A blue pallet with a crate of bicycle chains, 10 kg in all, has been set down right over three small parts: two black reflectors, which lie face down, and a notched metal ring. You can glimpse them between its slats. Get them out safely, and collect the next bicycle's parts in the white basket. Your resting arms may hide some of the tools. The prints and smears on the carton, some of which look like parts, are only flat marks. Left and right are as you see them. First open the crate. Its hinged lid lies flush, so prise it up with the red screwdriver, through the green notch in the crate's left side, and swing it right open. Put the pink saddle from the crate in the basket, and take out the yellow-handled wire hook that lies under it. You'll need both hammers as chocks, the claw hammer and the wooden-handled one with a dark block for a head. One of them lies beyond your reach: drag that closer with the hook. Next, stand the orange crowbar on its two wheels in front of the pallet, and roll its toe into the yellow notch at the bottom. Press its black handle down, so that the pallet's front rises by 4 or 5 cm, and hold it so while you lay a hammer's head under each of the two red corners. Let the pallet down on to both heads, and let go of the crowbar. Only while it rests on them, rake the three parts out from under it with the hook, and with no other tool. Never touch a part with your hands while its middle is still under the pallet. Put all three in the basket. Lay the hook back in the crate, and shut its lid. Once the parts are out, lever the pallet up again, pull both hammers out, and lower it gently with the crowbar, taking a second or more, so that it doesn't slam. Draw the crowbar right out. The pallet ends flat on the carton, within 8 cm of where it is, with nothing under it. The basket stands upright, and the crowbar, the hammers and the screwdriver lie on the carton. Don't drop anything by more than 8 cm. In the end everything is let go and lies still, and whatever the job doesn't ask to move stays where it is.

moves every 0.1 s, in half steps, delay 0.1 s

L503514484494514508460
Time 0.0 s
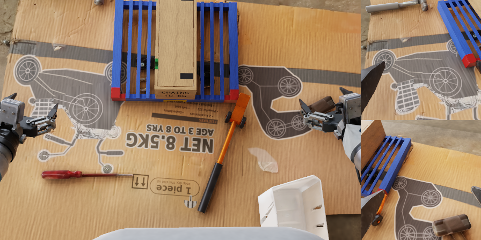C575 R584747334475558578596502529102e611680188 L418749329517559579597502477102e414686182

L504528466487528515460
L500536458485532517460
L502538456485532517470
L504538456485532519482
L504538456483532519492
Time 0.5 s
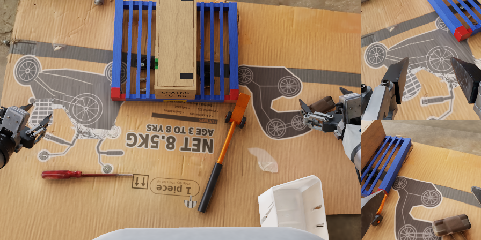C575 R584747334475558578596502529102e611680188 L419755321526569567588511454048e402679184

L504538456483532517500
L502538456485532517500
L504536456485534517500
L504536458485534517500
L504534462485532517500
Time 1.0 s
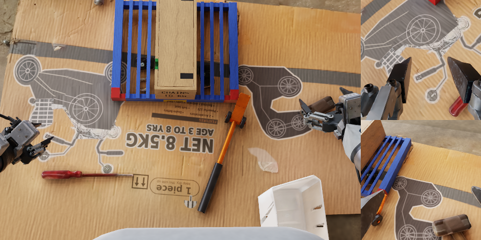C575 R584747334475558578596502529102e611680188 L420765309531583546565516426043e389669191

L504534460485532517500
L504532460485532517500
L504532460485532517500
L504534462485532517500
L504536464485534517500
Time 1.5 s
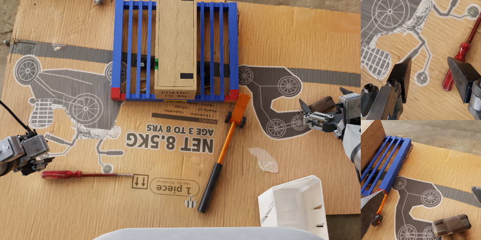C575 R584747334475558578596502529102e611680188 L421773300528592527542514410043e381664200

L504536466485534517500
L504536468485532517500
L505536472487530515500
L505534478489526513500
L505526484491520510500
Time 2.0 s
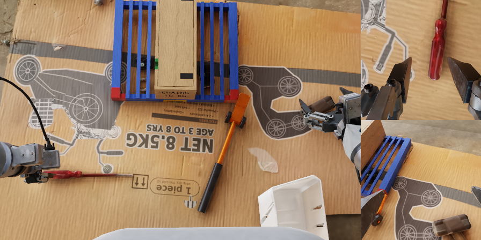C575 R584747334475558578596502529102e611680188 L421782291518598508512506401043e380665210

L504522492494512506500
L502522498496508504500
L502520498498506502500
L502516498498504502500
L500516498498504504500
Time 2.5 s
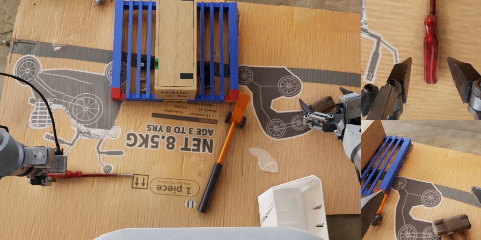C575 R584747334475558578596502529102e611680188 L422788289514599502502502400043e381669215

L502514500
L502514498498504502500
L500510498
L502506500
hold
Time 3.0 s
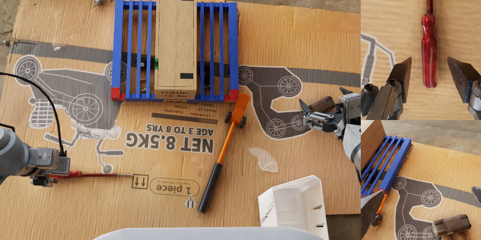C575 R584747334475558578596502529102e611680188 L422790288512599500500500400043e383671216

hold
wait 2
L502520500
L504540498
L506550496
L504548496
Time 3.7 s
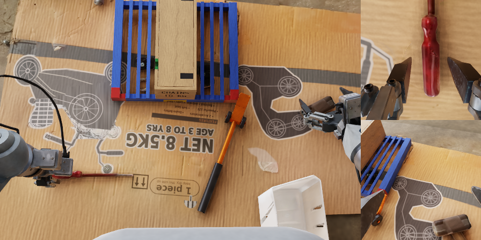C575 R584747334475558578596502529102e611680188 L423795288512599500499501400043e385674217

L502528498
L500510498500498500460
L498502502500498500460
L498502500500500500469
L498502500500500500478
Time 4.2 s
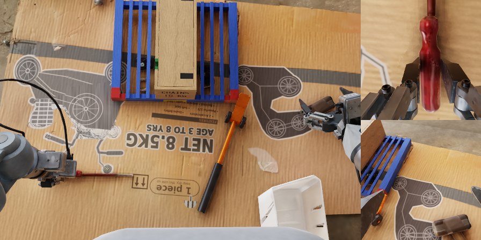C575 R584747334475558578596502529102e611680188 L423800288512599500500500400023e387676217

L498502500500500502478
L498502500500500502478
L500466500
L498432500
L502446504
L504480502
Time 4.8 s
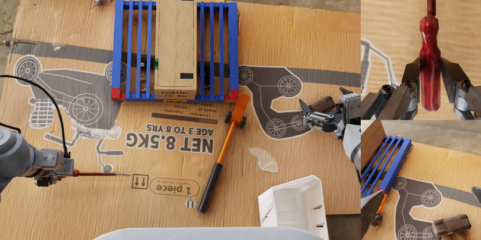C575 R584747334475558578596502529102e611680188 L423792289511599501500501400023e384673216

L502500494
L500500496
hold
hold
hold
L499464510516500499490
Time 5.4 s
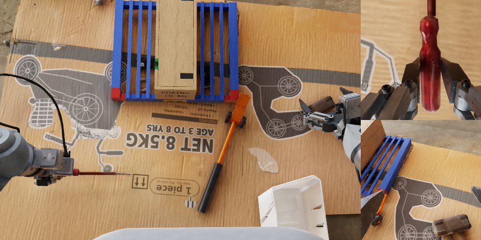C575 R584747334475558578596502529102e611680188 L423792288512599500499500400023e383670214

L499430520534500500490
L502426532538502500490
L510438541536502498490
L505456556534502500490
L501470562532502500490
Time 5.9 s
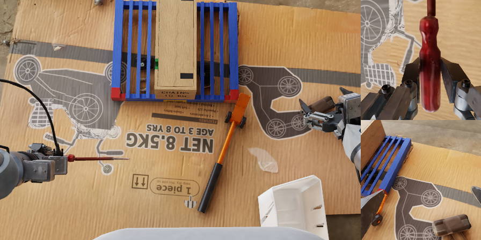C575 R584747334475558578596502529102e611680188 L423778298512595529499529404023e378661207

L501482568534500500490
L499490568534500500490
L499496566532500500490
L496496570532500502490
L498496572532500500490
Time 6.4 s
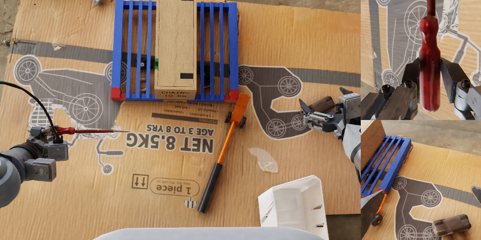C575 R584747334475558578596502529102e611680188 L423773318512580559498560420023e382666203

L498496572532500500490
L494498572532500500490
L496498572532500500490
L494498572532498502490
L498498574532500500490
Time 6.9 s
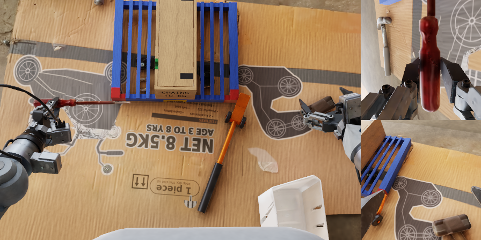C575 R584747334475558578596502529102e611680188 L423771334513561578498579439023e389675204

L502500574532500500490
L500500572532498502490
L504504542518500501490
L508506536516500501490
L514500543522500501490
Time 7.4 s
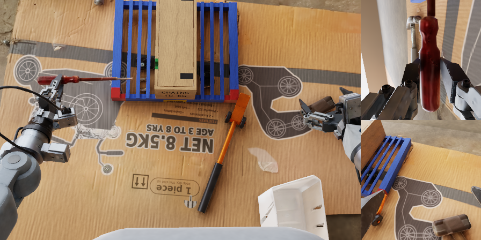C575 R584747334475558578596502529102e611680188 L424770350513540591497592460023e398686210

L520506541520500499490
L509506524510500499490
L509506516
L515502517504500500490
L521500517
